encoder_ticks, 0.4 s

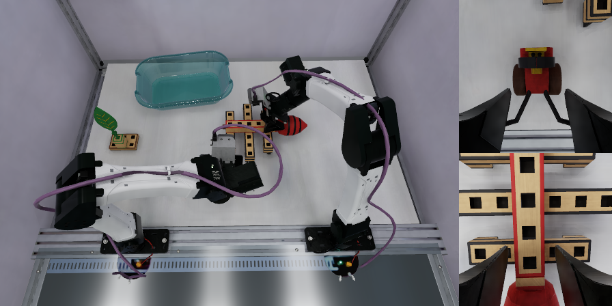R joints 17 112 86 -49 -38 -68, 366 -102 96, 0 66 -75, 100 2 2, 52. L joints -76 87 63 -52 -41 -69, 157 43 121, 68 -1 -74, -3 -100 -1, 63. Camera -165 17 872, 48 0 -88, -1 -100 -1
2246,3319,3025,1490,1611,1271,52,1184,3039,2761,1453,1583,1266,63

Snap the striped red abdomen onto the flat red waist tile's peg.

2259,3331,2989,1565,1574,1312,52,1184,3042,2771,1450,1570,1265,64
